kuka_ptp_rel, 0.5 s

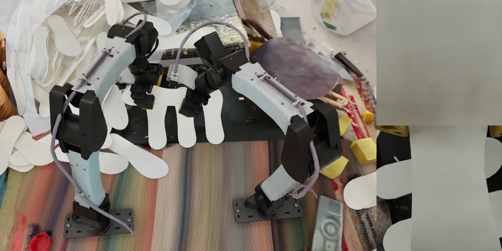R joints 26 86 74 -48 -22 -44, 304 -31 202, 25 54 -80, 96 -27 12, 84. L joints -24 112 105 -78 9 -97, 347 67 166, 2 -17 -98, 96 -28 7, 75. Camera -202 -1 893, 50 -4 -86, -9 -100 -1

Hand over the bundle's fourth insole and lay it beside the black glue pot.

R: PTP_REL {A1 0.58, A2 2.60, A3 -0.40, A4 2.65, A5 -0.01, A6 -0.42}
R: GRIP(85.2)
L: GRIP(69.9)
